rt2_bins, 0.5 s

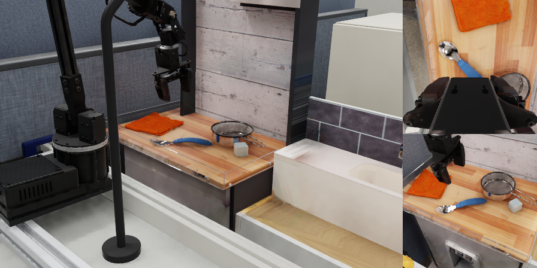R 256 52 122, 13 0 -99, 99 2 13, 52. Camera -348 -695 394, 63 69 -36, 74 -67 0

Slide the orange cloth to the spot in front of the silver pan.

0 143 176 106 127 141 146 0
